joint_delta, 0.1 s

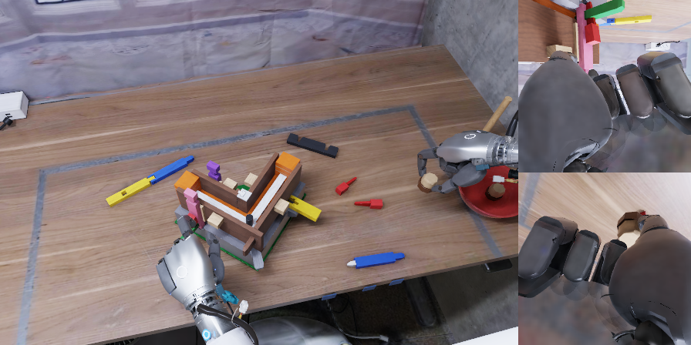R joints -89 -67 27 -98 -16 29 31, 444 -383 133, 0 21 -98, -99 -15 -3, 29, tips -31 -139 247, -31 -179 250, -8 -135 151, 11 -139 143, 32 -146 135. L joints 86 16 41 -127 68 54 28, 421 120 158, 77 -18 -61, 54 70 47, 26, tips -21 150 239, -20 183 240, 0 141 147, 18 144 139, 35 150 128. Camera 48 86 883, 55 -12 -83, -21 -98 0

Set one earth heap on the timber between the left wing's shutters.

R514486480463515473514471t500500500i500500500m500500500 L500500500500500500500499t500500500i500500500r500500500
